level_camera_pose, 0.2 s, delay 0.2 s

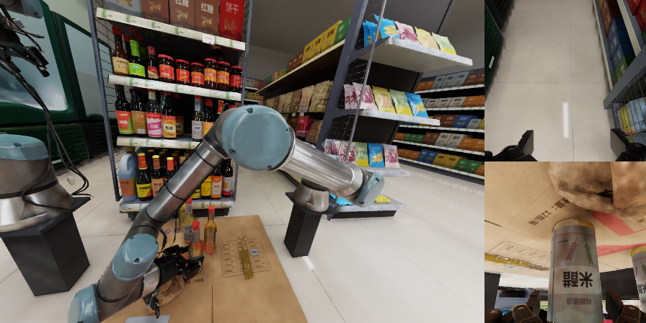R -133 541 404, 50 42 76, -84 0 55, 75. L -896 -76 657, -10 88 47, 98 0 21, 88. Camera 641, 3 31 95, 99 -10 0
R467635351550542576416500555075 L276481414490588547598500521088

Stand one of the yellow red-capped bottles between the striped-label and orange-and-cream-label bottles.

R467635352550542576416500555018
